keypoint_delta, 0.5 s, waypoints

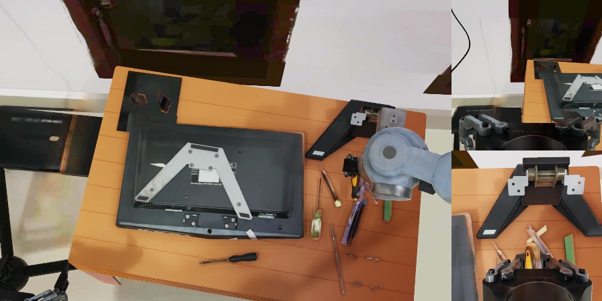R 265 1090 285, 4 98 17, 98 -1 -19, 25. L -312 947 103, 13 59 80, 99 -4 -13, 103. Camera 1135, 0 96 29, 100 0 0

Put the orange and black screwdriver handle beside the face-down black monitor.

R487488501501500499489502501
